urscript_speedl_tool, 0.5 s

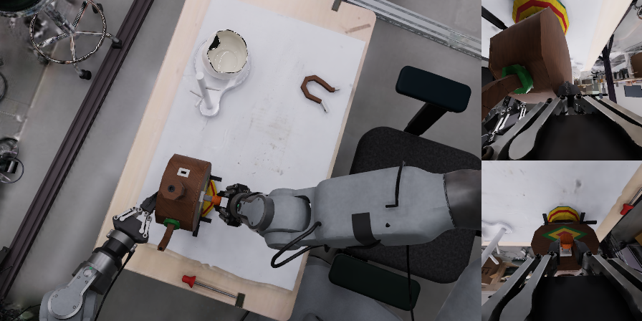R -51 868 19, -47 88 11, -25 -1 -97, 26. L -196 862 33, 46 45 77, -86 0 51, 0. Camera 1037, 1 99 13, 100 -1 0

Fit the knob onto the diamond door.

speedl(in_tool([-0.017, 0.000, 0.009, 0.00, 0.00, 0.00]), a=5) # right
rq_move(255) # right
speedl(in_tool([-0.002, 0.000, 0.001, 0.00, 0.00, 0.00]), a=5) # left
rq_move(255) # left
